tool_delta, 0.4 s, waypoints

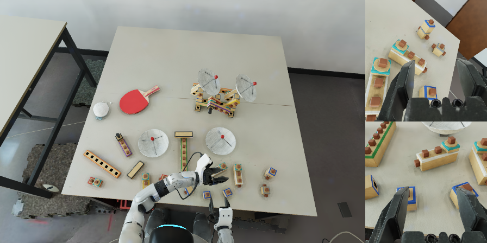R 169 973 133, -4 30 95, 100 2 4, 56. L 187 907 225, 96 22 17, 27 -56 -79, 51. Camera 1050, 1 88 47, 100 -1 0

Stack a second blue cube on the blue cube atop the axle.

R487475501506503497501 L500500500500500500501
